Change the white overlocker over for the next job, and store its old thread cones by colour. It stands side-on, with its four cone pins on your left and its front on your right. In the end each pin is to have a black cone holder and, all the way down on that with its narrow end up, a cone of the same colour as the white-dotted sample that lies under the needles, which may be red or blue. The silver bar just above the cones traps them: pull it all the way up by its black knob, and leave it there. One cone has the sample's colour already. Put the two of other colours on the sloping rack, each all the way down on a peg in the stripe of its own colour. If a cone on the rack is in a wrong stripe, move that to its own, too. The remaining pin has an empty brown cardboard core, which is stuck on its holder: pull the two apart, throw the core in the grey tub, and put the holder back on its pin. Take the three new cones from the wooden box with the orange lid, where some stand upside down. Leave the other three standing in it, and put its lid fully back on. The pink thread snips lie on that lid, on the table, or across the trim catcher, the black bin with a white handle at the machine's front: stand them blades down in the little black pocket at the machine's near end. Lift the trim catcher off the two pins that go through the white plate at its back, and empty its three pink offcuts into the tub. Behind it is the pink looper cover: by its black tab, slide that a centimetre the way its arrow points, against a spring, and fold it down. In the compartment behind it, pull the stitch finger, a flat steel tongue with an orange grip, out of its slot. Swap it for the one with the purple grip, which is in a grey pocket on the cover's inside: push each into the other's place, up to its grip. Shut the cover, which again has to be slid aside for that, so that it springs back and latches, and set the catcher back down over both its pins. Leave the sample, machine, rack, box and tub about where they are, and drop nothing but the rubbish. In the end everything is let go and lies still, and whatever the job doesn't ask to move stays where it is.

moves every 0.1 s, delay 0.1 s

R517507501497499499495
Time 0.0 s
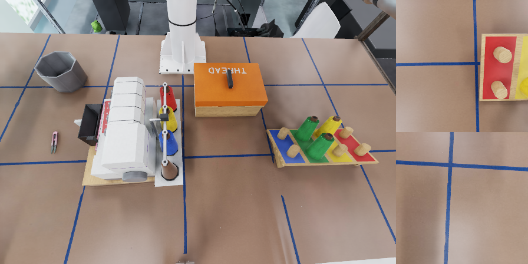C566 R282630330496600501401497489088 L704613337499600497400499497088

R534514502495499499495
R561525503491497498486
R582533505488497497486
R598540506485496496481
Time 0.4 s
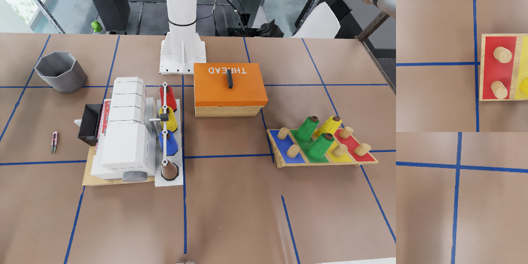C566 R289633330497600497401497488083 L704613337499600497400499497088

R607543507484496495482
R613545508483495495480
R615545508483495494482
R613544508483495494482
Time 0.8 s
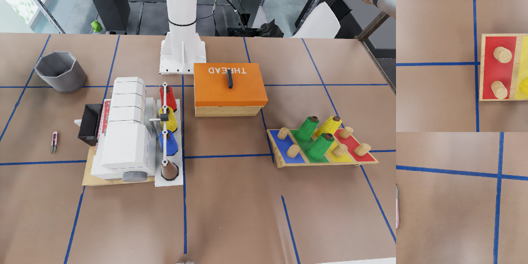C566 R313644331500599484401497485066 L704613337499600497400499497088

R610543508484496494483
R593535508486496495487
R577529507489497496489
R552519505492498497494
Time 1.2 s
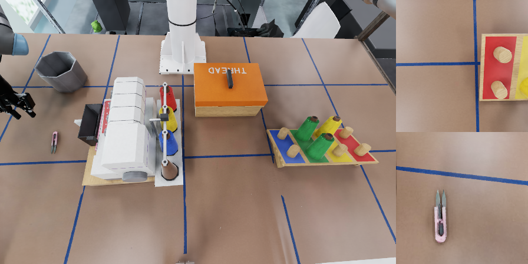C566 R338654332504596472402499481050 L704613337499600497400499497088

R533511503495499498500
R519505501497499498500
R511502500
R506500500
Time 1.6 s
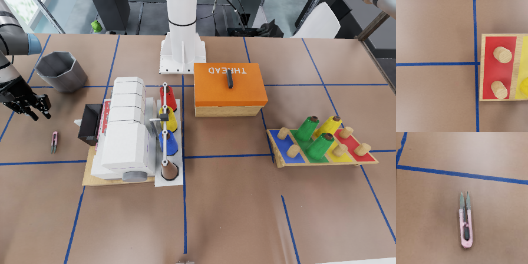C566 R348658333506594467402500480045 L704613337499600497400499497088

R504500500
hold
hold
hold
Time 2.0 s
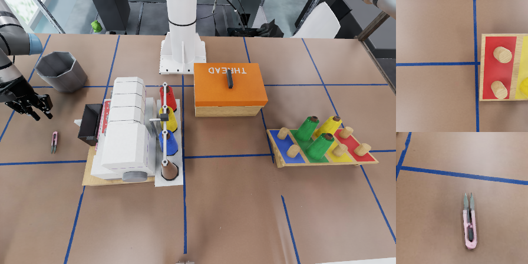C566 R349658334507594466402500480045 L704613337499600497400499497088

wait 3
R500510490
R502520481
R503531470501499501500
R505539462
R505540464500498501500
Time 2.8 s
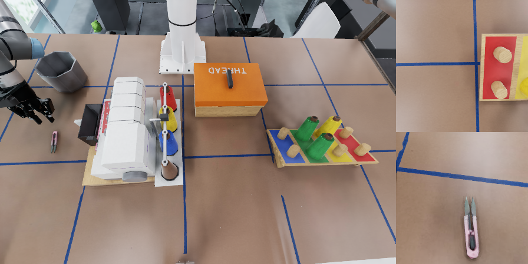C566 R350662330507594467402500479045 L704613337499600497400499497088

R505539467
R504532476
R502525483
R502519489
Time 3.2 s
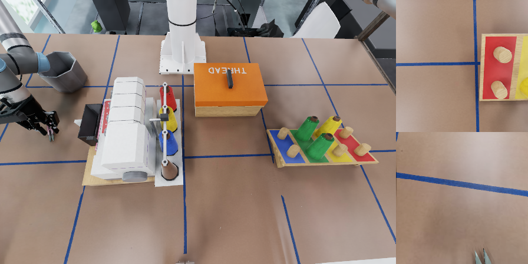C566 R351671322507594467402500478045 L704613337499600497400499497088

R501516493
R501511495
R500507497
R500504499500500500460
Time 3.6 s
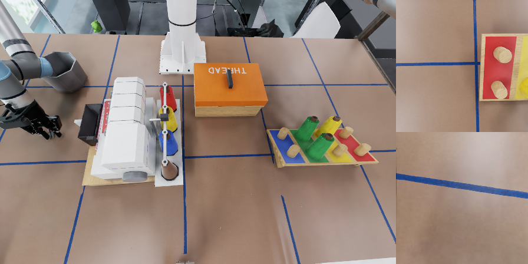C566 R351675320507594467402499478045 L704613337499600497400499497088

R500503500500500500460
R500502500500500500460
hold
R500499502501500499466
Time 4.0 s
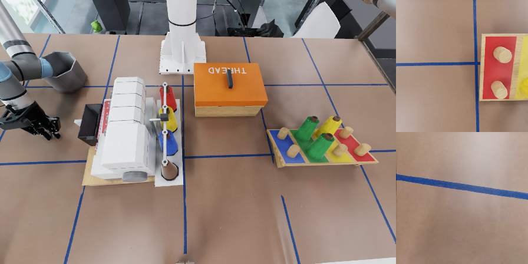C566 R350675319506594466402499478027 L704613337499600497400499497088

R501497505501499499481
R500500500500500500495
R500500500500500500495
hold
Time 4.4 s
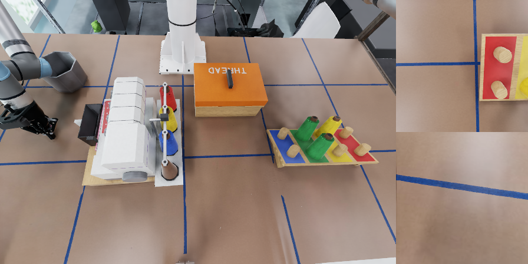C566 R350675319507594466402499478003 L704613337499600497400499497088

hold
hold
hold
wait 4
R500500500500500500540
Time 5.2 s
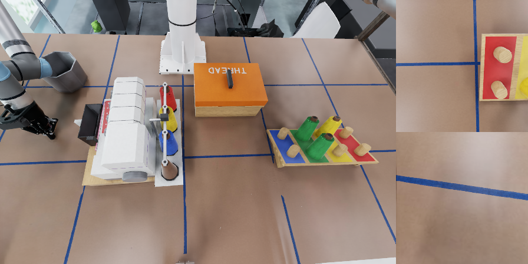C566 R350675319507594466402499478002 L704613337499600497400499497088

R500500500500500500540
R500500500500500500540
R500500500500500500540
R500486506500500500531
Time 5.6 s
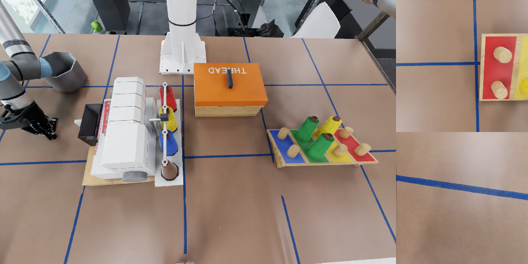C566 R350675319506594466402499478021 L704613337499600497400499497088

R500471511500500500517
R499455518501499499500
R499444521
R499445521
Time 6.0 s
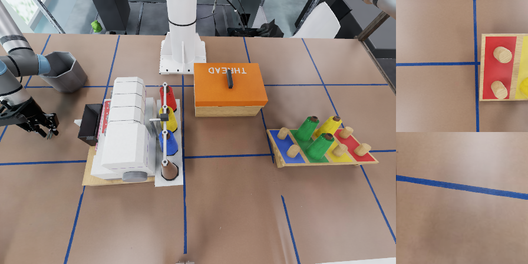C566 R350670321507594466402499478045 L704613337499600497400499497088

R499450519
R499464514
R499476509
R499486505
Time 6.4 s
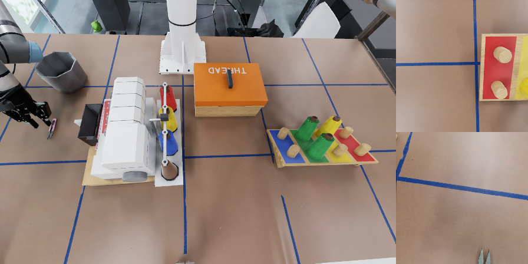C566 R350658326507594467403500478045 L704613337499600497400499497088

R499493502
R500496500
R500498500
hold
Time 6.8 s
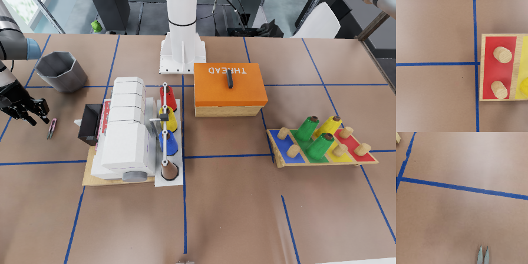C566 R350656327507594467403500478045 L704613337499600497400499497088

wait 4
R494501512500503500500
R489502523500506500500
R483502537500509500500
R480503546500511500500
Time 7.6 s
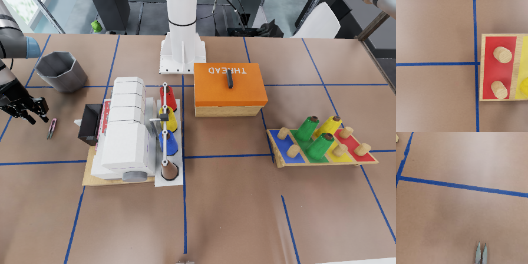C566 R348656329507594467402500480045 L704613337499600497400499497088

R480502545500511500500
R482502541500510500500
R488501529500507500500
R493501518500504500500
